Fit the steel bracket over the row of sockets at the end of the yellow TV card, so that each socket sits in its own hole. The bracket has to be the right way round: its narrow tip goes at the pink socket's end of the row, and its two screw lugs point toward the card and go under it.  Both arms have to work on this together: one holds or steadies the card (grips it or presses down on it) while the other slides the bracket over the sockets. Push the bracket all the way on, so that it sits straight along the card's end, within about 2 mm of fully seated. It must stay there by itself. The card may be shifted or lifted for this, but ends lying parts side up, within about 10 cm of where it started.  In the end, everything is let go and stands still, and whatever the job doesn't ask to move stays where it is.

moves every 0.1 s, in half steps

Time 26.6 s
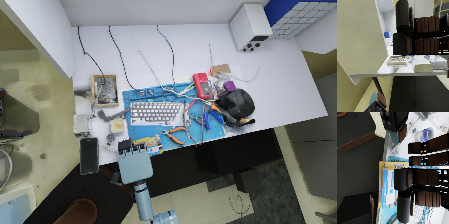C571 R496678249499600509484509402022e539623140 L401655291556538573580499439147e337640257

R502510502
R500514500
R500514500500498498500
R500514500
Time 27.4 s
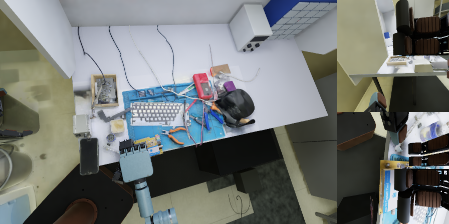C571 R497682250500600509485509402022e535624142 L401655291556538573580499439147e337640257

hold
hold
hold
R498502500500498500494
R498504500500498500494
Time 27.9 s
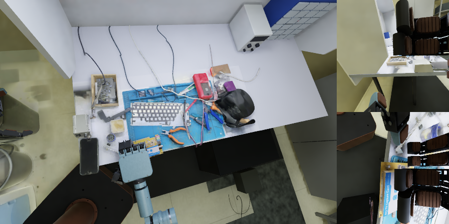C571 R496683250499600509485509401015e535624142 L401655291556538573580499439147e337640257

R500504498
R500506498
R498506498
R498506498
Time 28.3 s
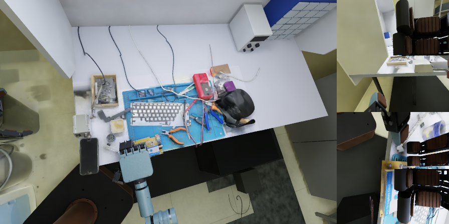C571 R497684250500600509485509402014e535624142 L401655291556538573580499439147e337640257

R498504498
R498504498
R498504498
R498504500500500500495
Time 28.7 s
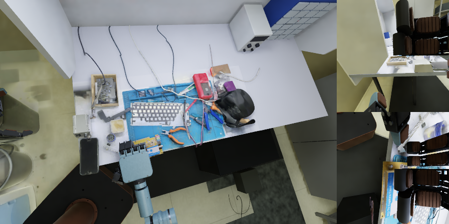C571 R496684249500600509485509402012e534625142 L401655291556538573580499439147e337640257

R500506500500500500495
R500504500
R498502500
R498502500
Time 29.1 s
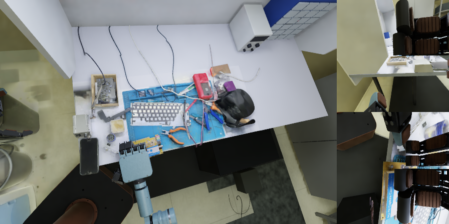C571 R496685249500600509485509402008e534625142 L401655291556538573580499439147e337640257

R500502500500500502492
R500502500500500500492
hold
hold
